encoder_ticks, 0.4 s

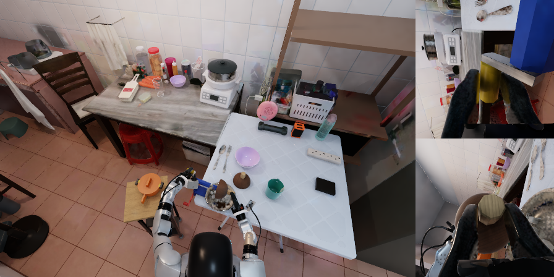R joints -3 -2 -6 7 75 23 26, 348 -96 114, 90 37 22, 29 -15 -95, 26. L joints -49 31 -17 45 50 -21 -23, 471 123 120, 83 -39 -41, -39 14 -91, 20. Camera -66 -7 1034, 65 4 -76, 4 -100 -2
2008,2026,1984,2127,2905,2308,2345,26,1494,2396,1851,2556,2623,1804,1781,20

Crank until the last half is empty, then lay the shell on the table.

2000,2028,1997,2125,2909,2323,2341,0,1523,2422,1887,2427,2570,1820,1707,0
